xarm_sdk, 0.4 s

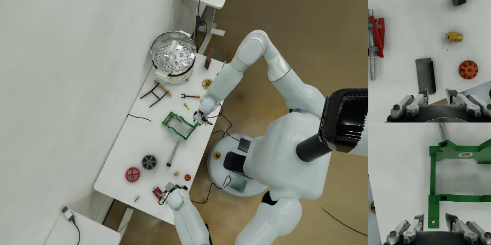R 421 -86 86, 9 23 -97, 96 -28 3, 36. L 355 345 90, -2 -5 -100, -37 -93 5, 29. Camera 390 213 1336, 9 -21 -97, -93 -37 0
right.set_servo_cartesian([421.3, -86.4, 86.4, 178.5, -14.1, 74.2])
right.set_gripper_position(340)
left.set_servo_cartesian([355.0, 344.9, 90.0, 177.0, -0.2, -21.7])
left.set_gripper_position(275)

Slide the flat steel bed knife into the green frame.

right.set_servo_cartesian([421.3, -86.6, 86.4, 178.5, -14.1, 74.2])
right.set_gripper_position(342)
left.set_servo_cartesian([355.7, 347.7, 82.4, 180.6, 0.0, -15.3])
left.set_gripper_position(264)
